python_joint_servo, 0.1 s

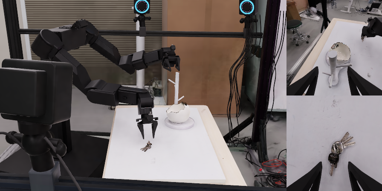R joints -48 -8 -10 -42 11 -60 62, 592 -262 64, 22 -37 -90, -86 -50 -1, 46. L joints 46 -27 -12 67 56 -50 -57, 591 206 282, 52 -74 -42, -81 -58 1, 51. Camera 1081 -1664 819, -32 88 -34, 94 34 0
right.servo_j([-0.831, -0.144, -0.171, -0.740, 0.194, -1.039, 1.086])
right.gripper.move(0.046)
left.servo_j([0.795, -0.480, -0.214, 1.169, 0.978, -0.880, -0.998])
left.gripper.move(0.051)

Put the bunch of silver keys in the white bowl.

right.servo_j([-0.860, -0.136, -0.205, -0.654, 0.130, -1.027, 0.997])
